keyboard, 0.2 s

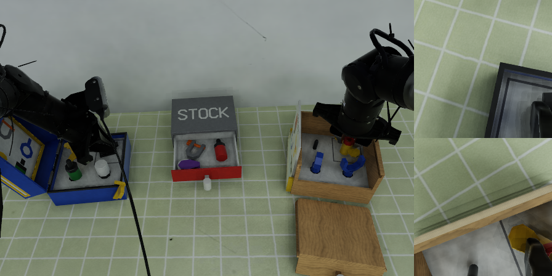R 256 508 447, 18 94 29, 85 0 -53, 19. L -219 524 461, 46 86 22, 30 8 -95, 10. Camera 581, -3 74 67, 100 4 0

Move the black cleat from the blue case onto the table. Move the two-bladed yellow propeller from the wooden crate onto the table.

R> d2 r17 x4 L> r17 x5
